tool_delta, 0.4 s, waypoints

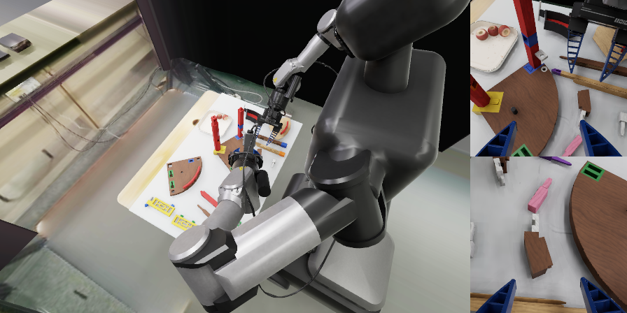R 127 852 598, -35 68 -64, -92 -12 37, 54. L 43 721 454, 7 57 82, 100 1 -9, 53. Camera 910, 0 86 51, 100 0 0

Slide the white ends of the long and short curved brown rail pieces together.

R501493516508508513499 L361493443458495530501
